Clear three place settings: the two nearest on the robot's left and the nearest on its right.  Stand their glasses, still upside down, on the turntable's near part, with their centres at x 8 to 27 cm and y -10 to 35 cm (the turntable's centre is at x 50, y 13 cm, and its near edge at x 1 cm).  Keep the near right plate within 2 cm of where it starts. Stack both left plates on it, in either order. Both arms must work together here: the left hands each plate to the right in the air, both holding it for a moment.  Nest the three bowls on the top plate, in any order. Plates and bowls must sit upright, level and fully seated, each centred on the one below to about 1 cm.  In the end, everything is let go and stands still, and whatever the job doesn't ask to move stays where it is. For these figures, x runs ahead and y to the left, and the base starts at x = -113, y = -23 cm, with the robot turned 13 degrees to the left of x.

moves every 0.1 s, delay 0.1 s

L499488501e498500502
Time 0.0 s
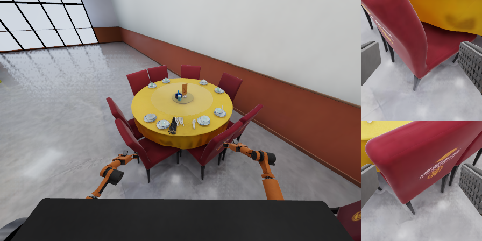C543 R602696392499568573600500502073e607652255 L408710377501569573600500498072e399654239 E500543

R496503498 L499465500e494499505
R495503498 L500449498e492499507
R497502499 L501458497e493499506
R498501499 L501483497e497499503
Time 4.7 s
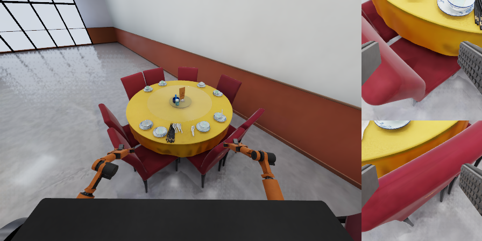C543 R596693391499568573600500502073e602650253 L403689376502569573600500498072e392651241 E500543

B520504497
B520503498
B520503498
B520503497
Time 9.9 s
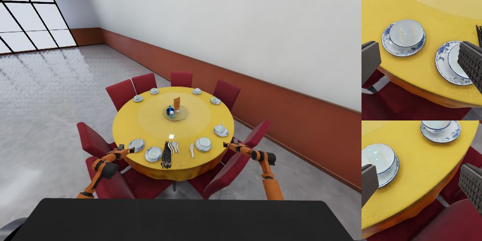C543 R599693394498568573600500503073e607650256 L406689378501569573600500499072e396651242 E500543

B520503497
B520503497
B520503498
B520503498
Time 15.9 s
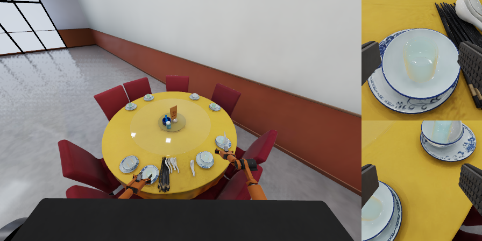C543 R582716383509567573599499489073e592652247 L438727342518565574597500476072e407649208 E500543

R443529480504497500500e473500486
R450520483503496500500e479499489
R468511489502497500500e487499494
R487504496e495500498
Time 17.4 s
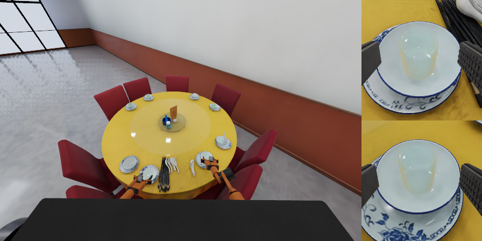C543 R561732379505564576600499494073e581651247 L438732343519565574597500476072e408650210 E500543

R499509511 L502509508
R499506508 L501507506
R500506509 L501506507
R501508510 L502508509
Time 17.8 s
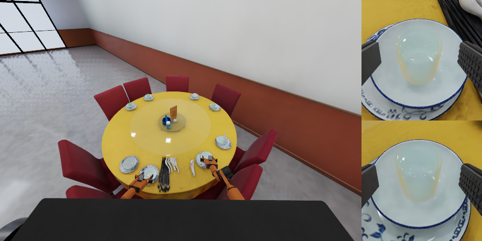C543 R561735383505564576600499494073e579650252 L439736346519565574597499476072e410650214 E500543

R500506510 L502506509
R500502506500500501493 L501502505500500500493
R500500502500500501493 L500500501500500500493
R500500500500500500485 L500500500500500500485
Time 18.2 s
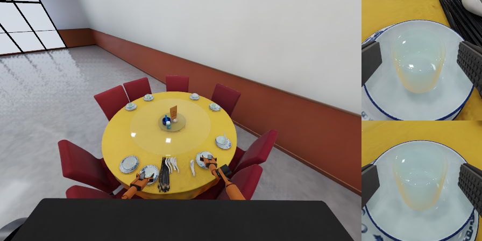C543 R561737385505564576600500493066e579649255 L440737348519565574597499476065e411651216 E500543

R500500500500500500485 L500500500500500500485
R500500500500500500485 L499500500500500500485
R500500500500500500485 L499500500500500500485
R499500500500500500485 L500500500500500500485
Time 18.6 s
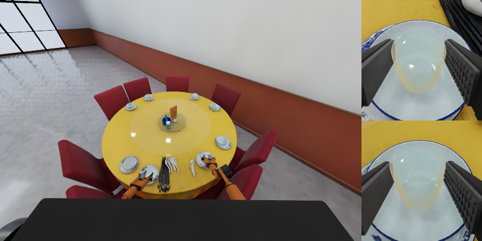C543 R561737385505564576600500493045e579649256 L439737348519565574597499476047e411651216 E500543

R500500500500500500485 L500500500500500500485
R500500500500500500493 L500500500500499500493
R500500500500500500493 L500500500500499500493
R500493500500500500493 L500493500500500500493
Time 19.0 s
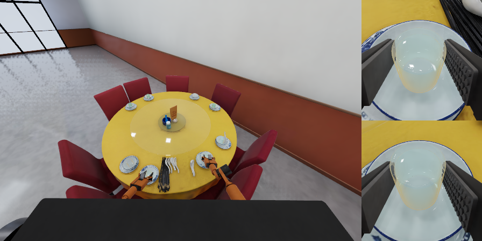C543 R561736385505564576600500493045e580649255 L439736348518565574597499476047e411651216 E500543

R500486500 L500487500
R499474500 L500475500
R500465500 L500465500
R500472500 L500472499e482499494
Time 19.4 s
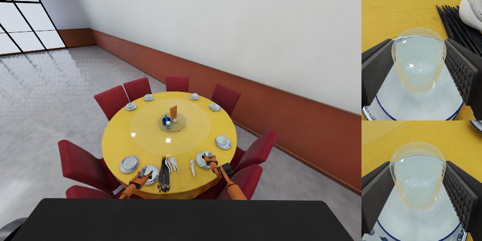C543 R561726386505564577600500494045e581650253 L439726349518564574597500477047e408651215 E500543

R500482499 L500482499e486499497
R500492499 L499491499
R500498500 L500497500
hold
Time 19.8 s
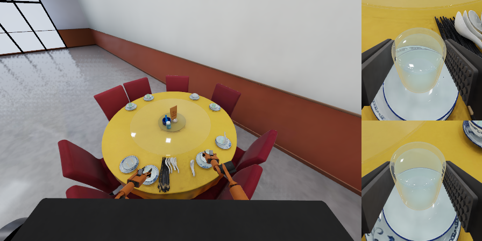C543 R561722386505564576600500493045e582651251 L439721349518565574597500476047e404651214 E500543

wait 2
R496500502500499500490 L501500505
R492499504500498500490 L503500511
R491500505500498500490 L504500514
R494499504 L503499511
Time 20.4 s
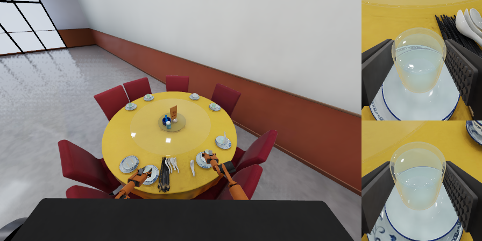C543 R559723386504565576600500495045e582650252 L440722352518565574597500476047e404651216 E500543

R493499504500498500490 L502499510
R491500505 L503499512
R490499506500498500490 L503499514
R489499506500497500490 L503499515
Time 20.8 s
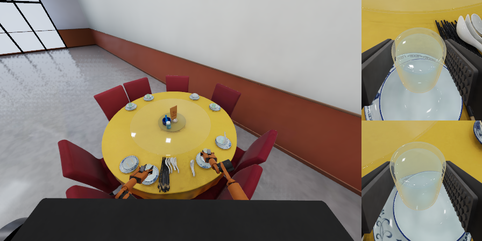C543 R555722388502565576600500498045e581650254 L441722356518565574597500476047e405652221 E500543

R489499506500497500490 L503499515
R490499506500498500490 L504499515
R490499506500498500490 L504499515
R492499505 L503499510
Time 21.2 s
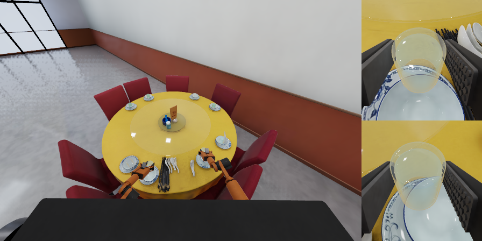C543 R551722391499565576600500502045e581649257 L443722362518565574597500476047e406653227 E500543

R492499504501498501490 L502499510
R490500505501497501490 L503500513
R489500506500497500490 L503499515
R490499507 L503499515
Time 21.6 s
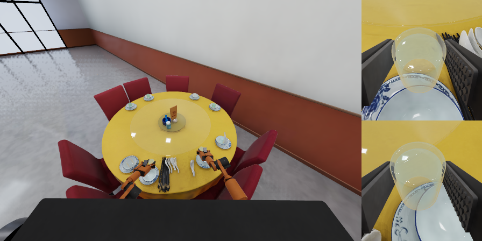C543 R547723393496565576600500505045e580648260 L444722368518565574597500476047e407653233 E500543

R489499506500498500490 L503498514
R488499506500497500490 L504498514
R489499507 L504499514
R492499505500498500490 L503499512
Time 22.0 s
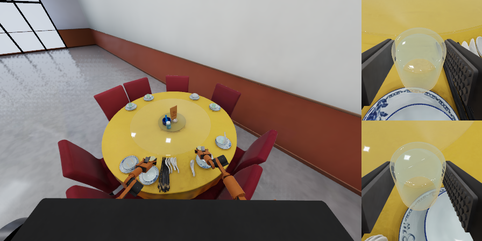C543 R542722395493565576600500509045e579647264 L446722373518565574597500476047e409653238 E500543

R491498505 L502500512
R491499506500498500490 L503500513
R489499506500497500490 L503498515e497499515
R489499506500497500490 L503499515e497499516
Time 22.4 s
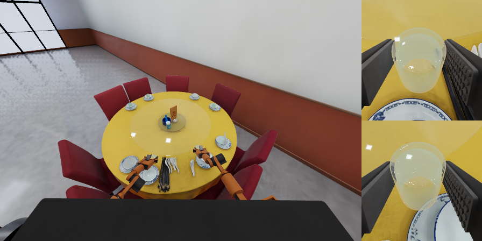C543 R539722397491565576599500512045e578646267 L447723378518565573597499477047e410653243 E500543

R489499507501497500490 L503499515
R489499506 L503499514
R489499506500498501490 L504499514
R490499505 L503499511
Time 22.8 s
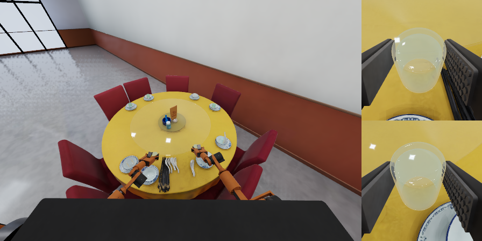C543 R534723399488565575599500515045e577644270 L449723383518565573597500476047e410652249 E500543

R492499506500498500490 L503498512
R490499506500497500490 L503499513
R489498506 L503499515
R489498506500498500490 L504499515e498497516
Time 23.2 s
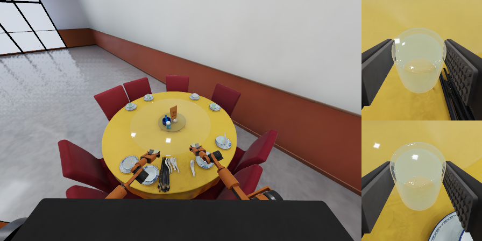C543 R530722402485565575598500519045e576642275 L450722389518565574597499476047e411651255 E500543

R488499506500497500490 L504498515e497496516
R489499507501497500490 L503498515
R489499507 L503498515
R491499505500498500490 L503498512
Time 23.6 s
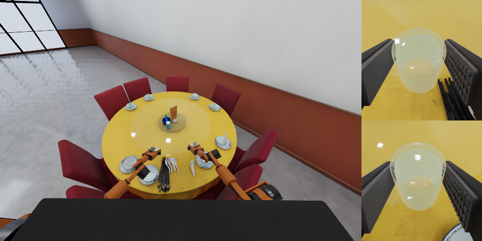C543 R526722404483564575598500522045e575640278 L452723394518565573597499476047e412650261 E500543

R491498505e501495511 L503499512
R490499506500498500490 L503500513
R489498507500497500490 L503498514
R490499507500497501490 L503498515
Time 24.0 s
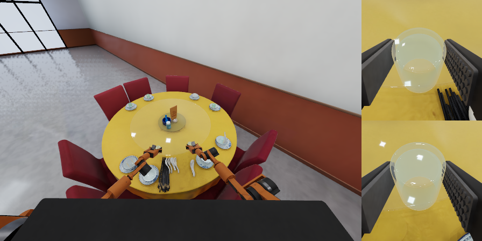C543 R522722406481565574597500525045e574637283 L453723399519565573597499476047e413648267 E500543

R489499507 L504499515e499494517
R489499506500498500490 L504498515e498493517
R488498506500497500490 L503498515
R491498506 L503498512
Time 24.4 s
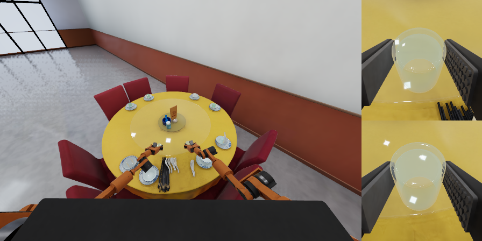C543 R518722409478565573596500529045e571634287 L455723405519565573597499476047e415645273 E500543

R492500505501499500490 L503499512
R491503505501498500490 L503501513
R491503505 L504500515
R491501506500499501490 L504499515
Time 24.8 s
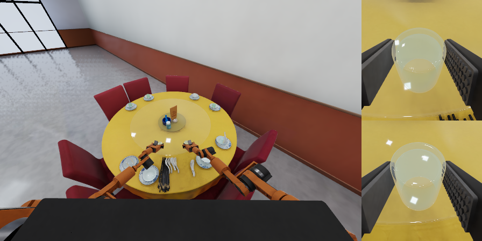C543 R515724410476564573595500531045e568631291 L456723410519565573597499476047e416644279 E500543

R490502506500498501490 L504499515e493506515
R491506505500498500490 L504502514e492509515
R492506505500498500490 L502502515
R494504504 L502502511
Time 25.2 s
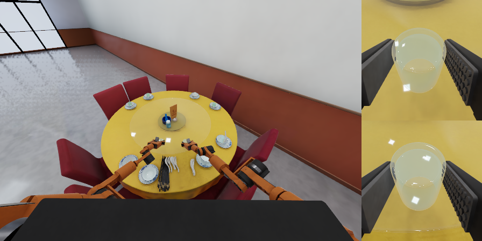C543 R509722416474565572594499535045e564628297 L456720420519566573597499476047e415640289 E500543

R497503504 L502505507
R498508501 L502511505
R499510500 L501514504
R500510500 L502513504
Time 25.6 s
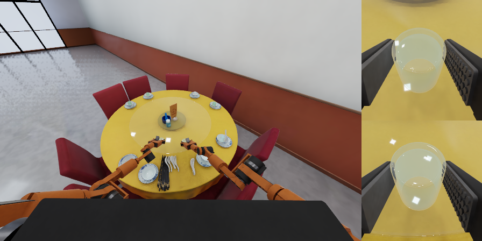C542 R508720417473565571593500536045e563625300 L456720422518565574597499477047e418637291 E500543

R500508500 L501510503
R500508500 L501510502e497504505
R499509500 L500511501e495508504
R500507500500500500528 L499508501501501501527
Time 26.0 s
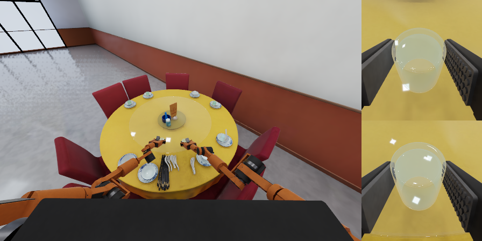C542 R510717418473564571593500536045e564622300 L458718423518565574597498478047e420633293 E500543

R500503500500500500528 L500503500500501500527
R500500500500500500523 L499500500500500500521
R500500500500500500506 L500500500500500500506
hold
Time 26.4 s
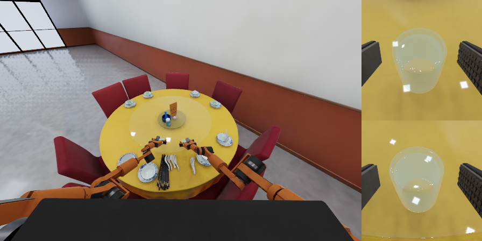C543 R511721413473564572594500535071e565626295 L460721419519565574597499476071e420637290 E500543

hold
hold
R503494494 L498494494
R505488487 L496489487
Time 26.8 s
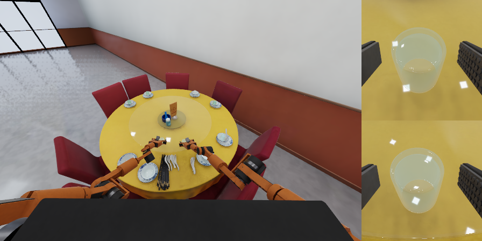C543 R509719413472564571594502535071e568630292 L460719419519564574597499476071e417638287 E500543

R516477478e538540461 L493479476
R518471470 L492471466
R511477476500500499493 L495475474
R504482485500500500493 L497482485
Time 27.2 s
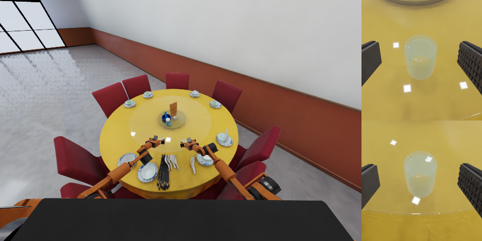C543 R514708403473564572594500535070e578641281 L457709408519565574597499476071e407644279 E500543

R501491493500500500485 L499490494
R500498498500500500485 L499499498
R500501500499500500485
R500500500500500500485
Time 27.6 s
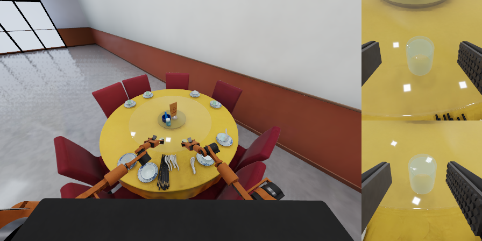C543 R514705401473564572594500535048e580643278 L457705408519564574597499476071e404645277 E500543

R500500500500500500489
R500501500500500500494
hold
hold
